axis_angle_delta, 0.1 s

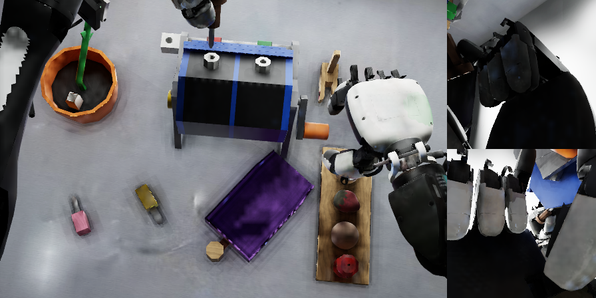R 491 -98 103, 10 77 -63, -99 -2 -17, 47, tips 43 109 69, 45 37 76, 27 74 5, 40 74 -9, 51 73 -27. L 586 81 220, -24 -88 -42, 85 1 -52, 16, tips 36 -93 67, 35 -50 69, 12 -75 5, 24 -76 -10, 38 -78 -26. Camera 229 24 890, 27 3 -96, 11 -99 0

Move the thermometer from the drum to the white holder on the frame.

right position: 0.0 0.0 0.0; gripper: 4.4; thumb: 0.0 0.1 0.0; index: 0.0 -0.1 0.0
left position: 0.0 -0.2 0.1; rotation: -0.72 0.65 -0.24 0.3; gripper: 0.0; thumb: 0.0 0.0 0.0; index: 0.0 0.0 0.0
